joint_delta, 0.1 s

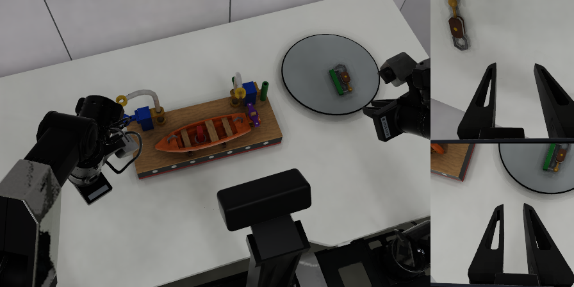R joints 8 66 -58 37 5 -5, 231 -293 187, 68 19 -71, 26 -97 0, 20. L joints -28 106 -81 60 17 41, 285 249 79, 19 22 -96, -89 -36 -26, 39. Camera -105 101 902, 43 -13 -89, -28 -96 0

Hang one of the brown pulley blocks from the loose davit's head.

R500500500500500500501 L554553432569475601501
